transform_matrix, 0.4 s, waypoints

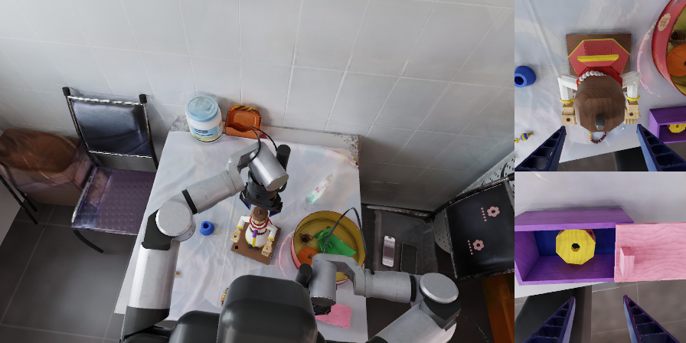R 170 -178 119, -11 -1 -99, -16 -99 3, 48. L 438 13 277, 1 0 -100, -24 -97 0, 69. Camera 28 0 1264, 49 3 -87, 11 -99 2
right matrix: 0.981 -0.164 -0.106 0.170 -0.166 -0.986 -0.008 -0.178 -0.103 0.025 -0.994 0.119; gripper: 0.048
left matrix: 0.970 -0.244 0.005 0.438 -0.244 -0.970 -0.002 0.013 0.005 0.001 -1.000 0.277; gripper: 0.069

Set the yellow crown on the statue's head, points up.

right matrix: 0.984 -0.174 -0.042 0.149 -0.174 -0.985 0.000 -0.144 -0.042 0.008 -0.999 0.122; gripper: 0.055
left gripper: 0.070
